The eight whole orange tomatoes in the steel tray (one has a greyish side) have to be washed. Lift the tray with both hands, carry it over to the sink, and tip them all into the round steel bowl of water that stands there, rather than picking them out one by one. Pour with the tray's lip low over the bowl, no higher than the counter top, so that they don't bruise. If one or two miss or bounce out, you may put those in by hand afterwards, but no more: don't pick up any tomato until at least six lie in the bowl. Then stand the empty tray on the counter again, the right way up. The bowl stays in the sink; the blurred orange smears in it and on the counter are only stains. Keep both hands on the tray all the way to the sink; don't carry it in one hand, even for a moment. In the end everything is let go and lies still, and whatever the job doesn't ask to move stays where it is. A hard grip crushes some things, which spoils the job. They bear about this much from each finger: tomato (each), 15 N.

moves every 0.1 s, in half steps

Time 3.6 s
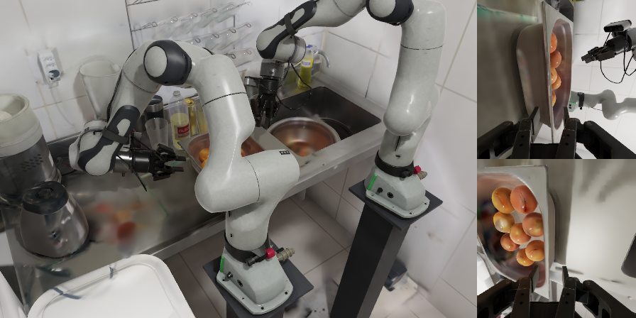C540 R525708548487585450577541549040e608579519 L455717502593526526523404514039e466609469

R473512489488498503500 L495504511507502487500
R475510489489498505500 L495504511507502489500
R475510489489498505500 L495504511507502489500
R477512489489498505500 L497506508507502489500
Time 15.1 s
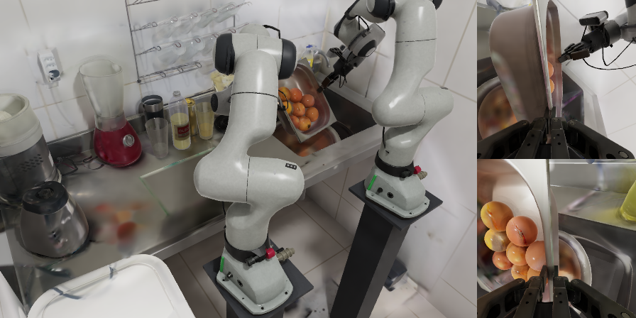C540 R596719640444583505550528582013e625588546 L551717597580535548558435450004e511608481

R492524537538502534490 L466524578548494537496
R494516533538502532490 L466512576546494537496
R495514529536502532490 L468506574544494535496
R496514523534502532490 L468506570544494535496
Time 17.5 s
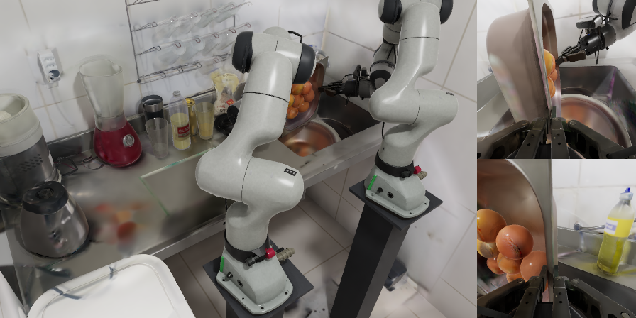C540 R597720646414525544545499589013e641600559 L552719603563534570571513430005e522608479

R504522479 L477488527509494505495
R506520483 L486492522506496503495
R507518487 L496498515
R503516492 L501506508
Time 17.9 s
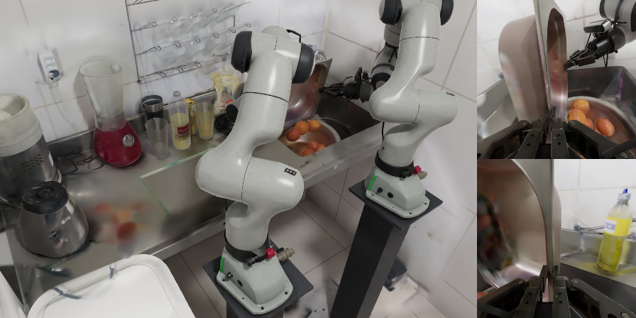C540 R598721645414522545546500589013e642600559 L549716606561531573572518433005e522608479

R499516492 L502514500
R495516492497498494490 L504520496
R495514494 L504520496
R495514494 L504520496
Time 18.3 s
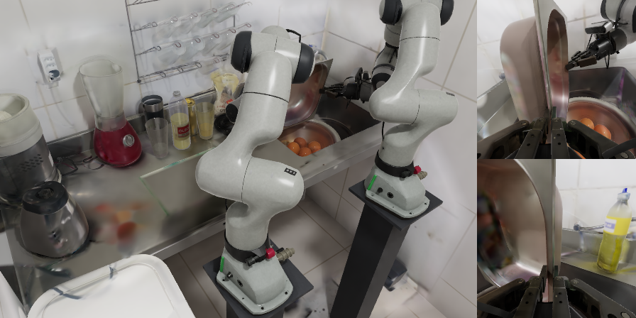C540 R598721645414522545546500589013e642600559 L549715606561531573572518433005e522608479

R495514494 L504520496
R495514494 L504520496
R495514494 L504520496
R495512494 L504520496
R495512494 L504520496
R495512494 L504520496
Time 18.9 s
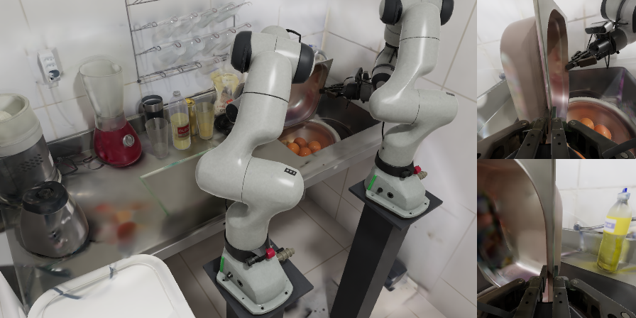C540 R598721645414523545546500589013e642600559 L549715607561531573572518433005e522608479

R495512494 L504520496
R496512496 L504520496
R496512496 L504520496
R494512497 L504520496
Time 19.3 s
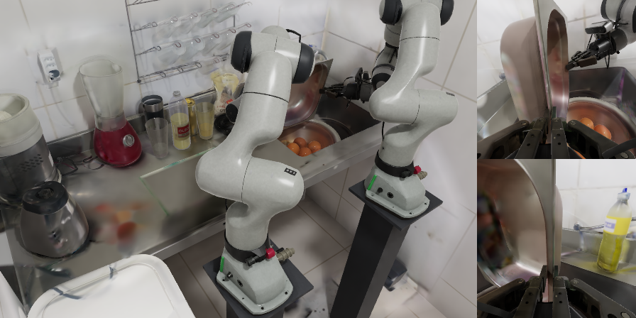C540 R598721645414523545546500589013e642600559 L549715607561531573572518433005e522608479

R496512496 L504520496
R492508497493496491490 L502516498489500495495
R490502499486496485490 L498514498483498488495
R484494500475496475490 L494508501472498479495
R482482502466494464490 L492502499462500470495
R482472500461492458490 L492500497458500464495
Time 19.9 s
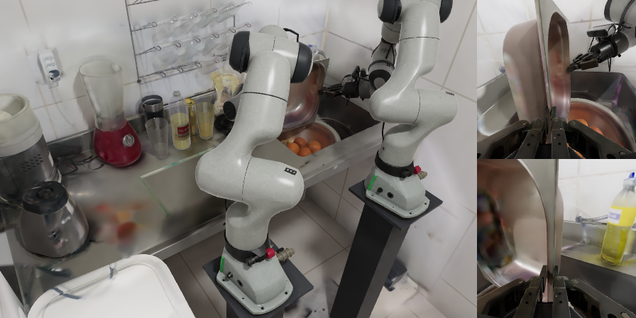C540 R597722644415534541546506589013e639597557 L547715607562533571574504433006e520608479

R486464498461494454490 L495498494456500463495
R491466493461494456490 L502502486456502463495
R496474486461496456490 L508506479456502463495
R502482480461496458490 L513512472456504465495
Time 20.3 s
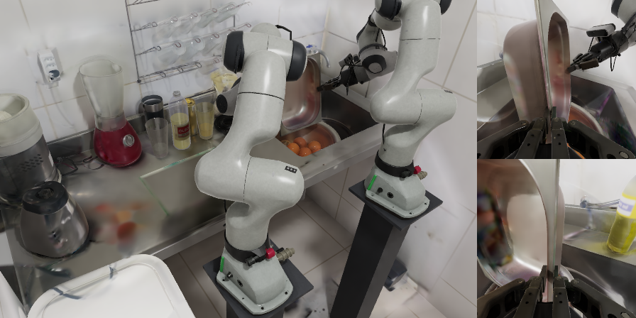C540 R595719643424558529545515588013e633590549 L545713607568534565573476436006e516607480

R504486477461498460490 L517514468456504465495
R505486473461500460490 L518512464456504465494
R505486471462500462490 L520510462454504465495
R502480464462500462490 L519502450454504465495
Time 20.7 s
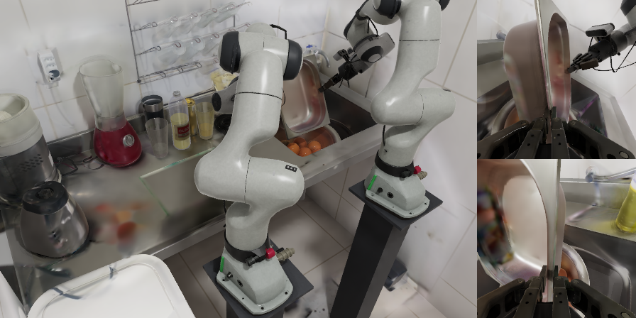C540 R597718638436576513548526584013e629587544 L546714603574534558567452443006e514607480

R501476456462500464490 L517496440452504465494
R499466438462502466490 L517484422454504465495
R498456424462502468490 L516474406454504467495
R494454432473502477490 L517474414463504474495
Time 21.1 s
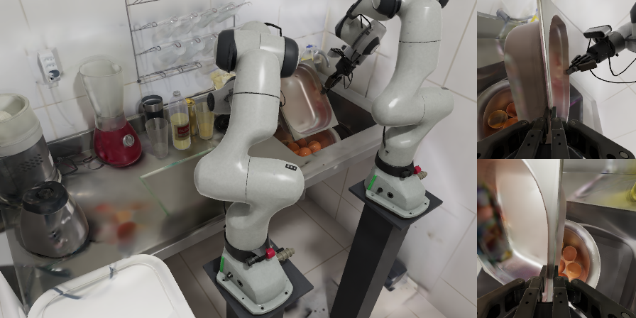C540 R598717630450586496553534578013e627584540 L546712596579532552557432454005e511605478

R494450424475502479490 L513472404463506478495
R495448416475502479490 L513472396463506478495
R494448412475502479490 L512476392461506478495
R484448407475502479490 L504480387461506478495
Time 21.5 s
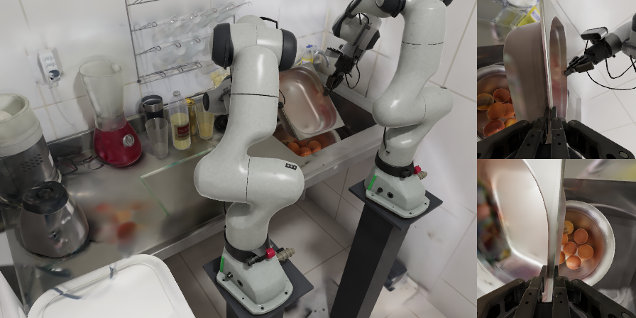C540 R599713618459590484557539572013e627581534 L546707586583530546549421463005e509599474

R477450404475504479490 L495482384461508478495
R471452405475504479490 L491484382461508478495
R458460408478504480490 L475492386463508478495
R446466411480504480490 L464502389464508480495
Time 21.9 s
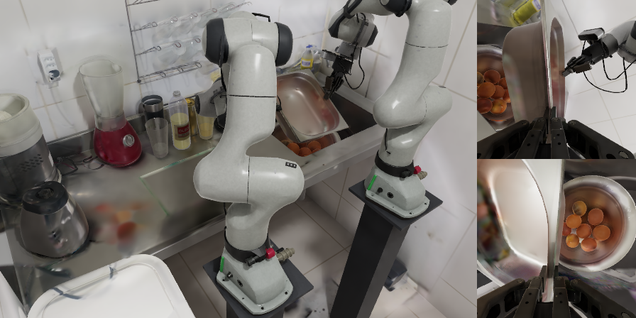C540 R596710604467590471562544565014e627578528 L542703573587527541539412473005e505594469

R436472417482504480490 L456510392464508482495
R447474441488502485490 L468514413470506487495
R446476446491502487490 L467516417471506489495
R443476444491504487490 L464516415471508489496
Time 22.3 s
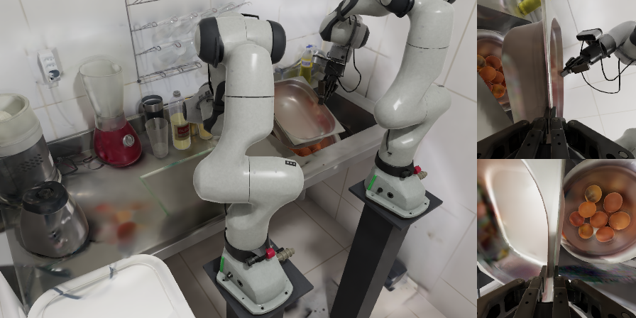C540 R589710594473589463566546560014e625577526 L534703564590524537533407481004e501593467

R436476435489504487490 L456516408471508489496
R444474450495504489490 L467514421475508491496
R438474451495502491490 L461516420475506491496
R436476449495504491490 L458520416473508493496
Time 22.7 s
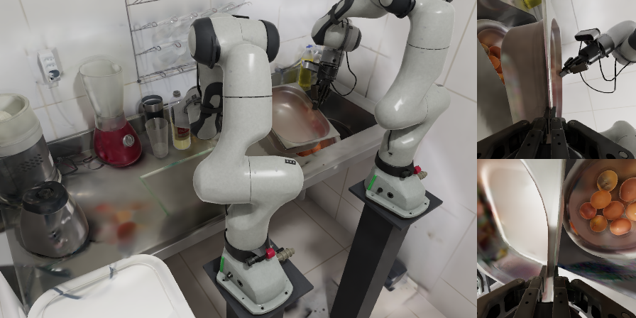C540 R581711585477587457569546556014e624577524 L526704556591522534528405486004e497592467

R429476441493504491490 L450522409471508491496
R439476457497504492490 L461522422475506493496e471498491
R433476457497504494490 L457524420475506493496e467502494
R426476454498504496490 L451526419475506493496
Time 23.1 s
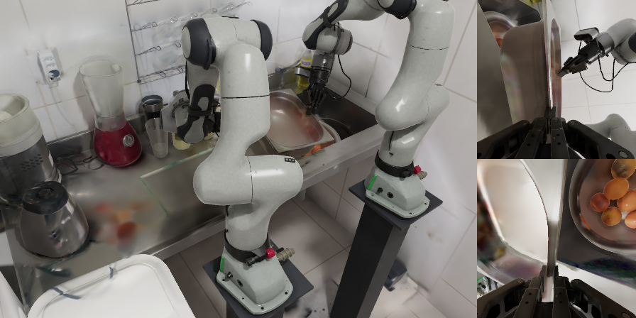C540 R574712576481586452571545554014e622577523 L518704549592521532525404490004e493592466

R420478449496506496490 L442528412473506491496
R433478461 L457526424475506493496
R427480462498504498490 L453532423475506493496
R423484460498504498490 L449536421475506493496
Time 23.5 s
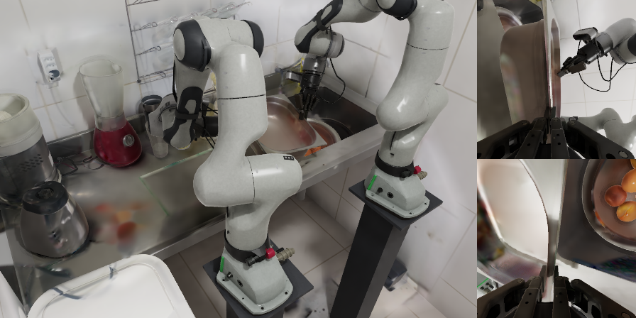C540 R566713569483585449573546552014e620577522 L511704542593520530523403493004e489592464

R415488455498506498490 L438540416475506493496
R426488468 L452540427475506493496
R420492471500504500490 L446544428477506494496
R416498471 L442548428477506496496
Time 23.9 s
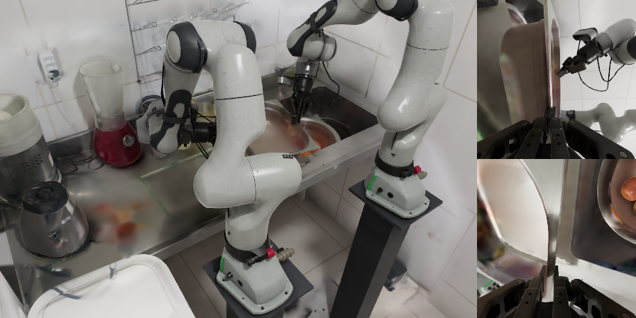C540 R557713560485583446574545549014e617577521 L501705534594518529520402497004e484594464

R408504470502504500490 L435552427479506496496
R400512467 L427560422479506496496
R398518465502504500490 L423568420479504496496
R413516479 L440564432479504496496e454542519
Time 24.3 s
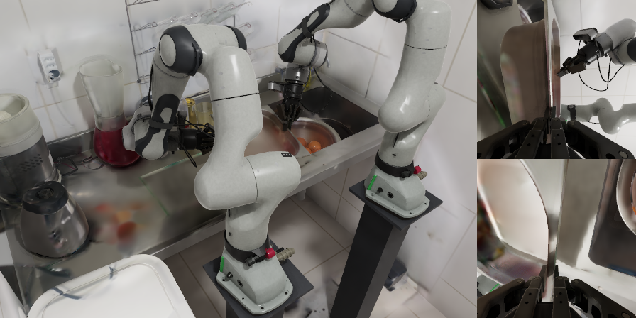C540 R547716552486583446575545549014e614578521 L491708526594518528519402498004e479596465

R424524486 L451572441479504496496e455548525
R431532496500502500490 L458578448479504496496
R442536504 L471580457477506496496
R451538511498502500490 L478580464477506496496
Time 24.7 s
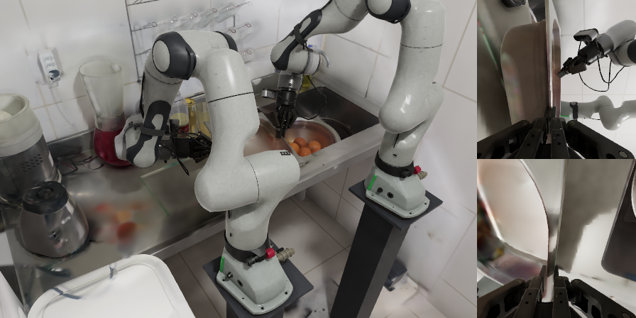C540 R542721548486582445575545548014e610580523 L486714523594517528518402500004e475601467

R458528517 L487572469479506496496
R464526520 L492564469482506498496
R466524520502502502526 L496556468482506498535
R468524520502502502526 L500552468482504500535
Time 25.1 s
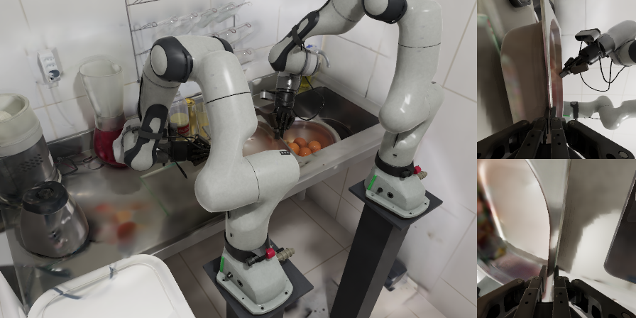C540 R541722547487581443575546547019e608581525 L484717523595516527517401501010e473604469

R470524519502502502526 L500548468482504500535
R468520524504504502517 L504544465482504500525
R468510534506506501500 L508540463482504498512
R466502542508508503500 L510538461482504498500
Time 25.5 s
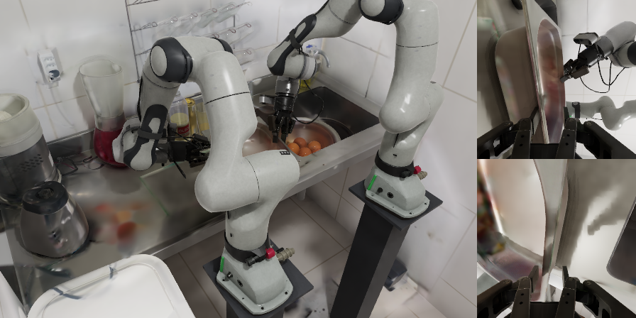C540 R541725546488581442575546548040e607582527 L483718523595517527517402502040e472605470

R466498540508508503500 L510538461484504498500
R473498529504508502500 L508532465486504500500
R484502518502506500500 L505520475490502499500
R493504507 L503506488
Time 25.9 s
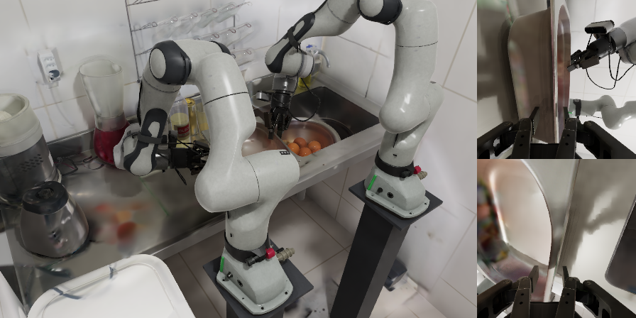C540 R537724550486582445575545548040e606583527 L484723519595518525516402509040e471608471

R498504502 L502496496
L502492500
R505480508498502498500 L486482498
R506460515 L471474493498500500500
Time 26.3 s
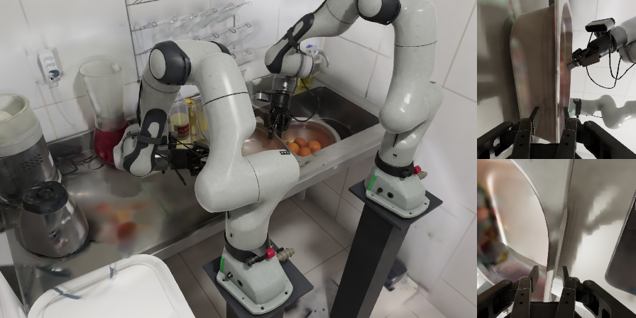C540 R537724551485582445576545547040e606583528 L484723518595518524516402510040e471608471

R509434527496500498540 L446464488498500500540
R516414534496498498540 L430456486500500500540
R522408534498496498540 L426452488502500498540
R530384539502496496534 L422434487502500498536
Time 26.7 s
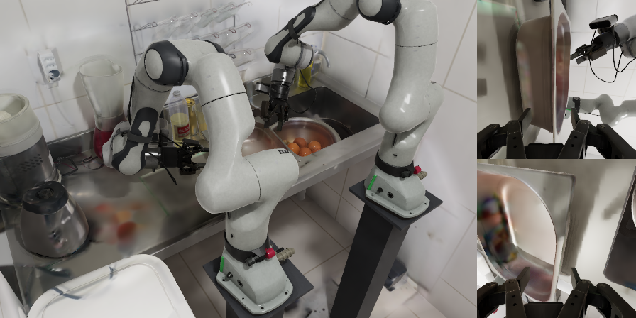C540 R535716556483580443576547544073e607582528 L475719516595519525517402511070e468606468

R536362538504496496522 L422420487502502496524
R537388526504496496509 L445432490502502498511
R536422512504494496500 L468452498e492488481
R534460498504494496500 L488472501
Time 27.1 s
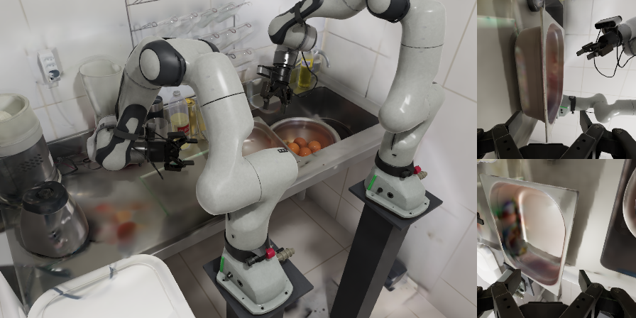C540 R536702561482580443576548544088e612580524 L466712514595520525517402511088e466605465

R533484492501494494500 L502482502
R533492492501494494500 L504488504
R533492492501494494500 L504490504
R527492493501496494500 L500490502
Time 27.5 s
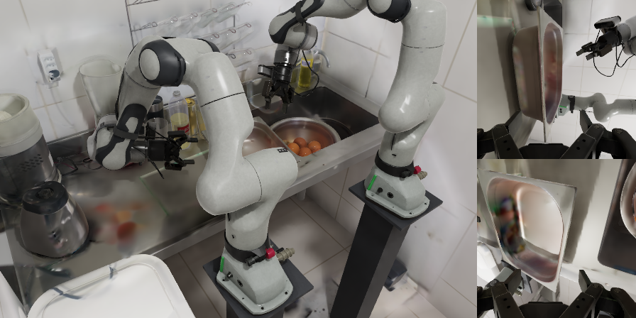C540 R538702561485581443576546546088e612579524 L467711514595519524517402510088e466604464

R519490494 L498490502
R511490495 L496494500
R505492493 L496496500
R501496494
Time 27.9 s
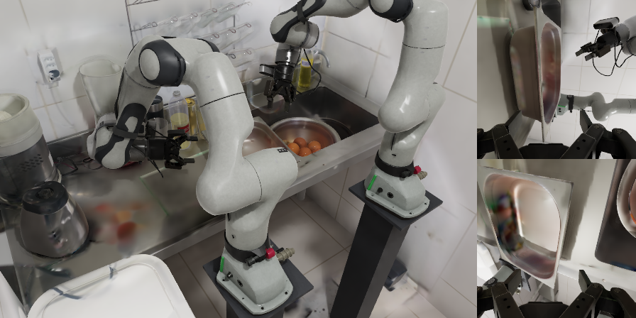C540 R540700561487581443576545546088e613579523 L467710514595518524516402510088e466604464

R502498496
hold
R498504502
R498504504
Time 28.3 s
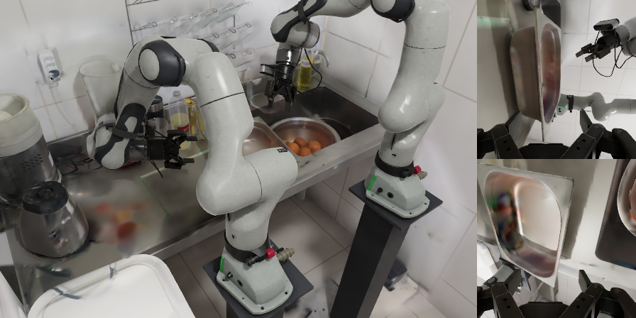C540 R540700560487581443576545546088e614578522 L467710514595518524516402510088e466604464

R496504504
R496504502
R496504502
R496504502
R496504502
R496504502
R496504502
R496504502
R498504502
R498504502
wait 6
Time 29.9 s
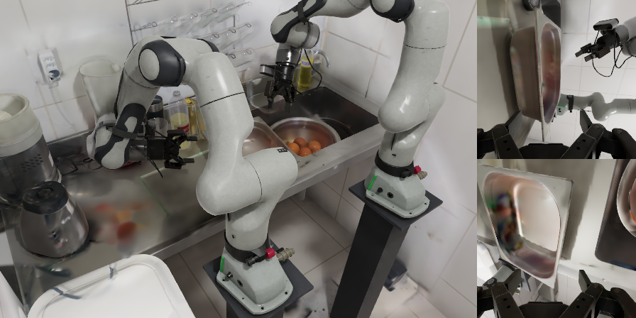C540 R540700560487581443576545546088e614578522 L467710514595518524516402510088e466604464

done
